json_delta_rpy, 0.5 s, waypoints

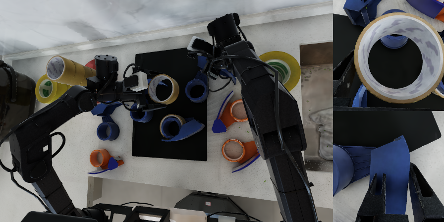R 518 -125 57, 27 48 -83, 87 -50 -1, 25. L 418 11 143, 8 -78 -63, -99 -11 2, 93. Camera 277 -211 719, 12 34 -93, -3 -94 -34

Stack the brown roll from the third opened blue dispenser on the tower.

{"right": {"position": {"x": -32.6, "y": -14.6, "z": 64.3}, "rotation": {"roll": -4.2, "pitch": 1.6, "yaw": -19.5}, "grip": 0.26}, "left": {"position": {"x": 4.8, "y": 129.0, "z": 84.8}, "rotation": {"roll": -2.5, "pitch": 0.4, "yaw": 8.8}, "grip": 0.52}}
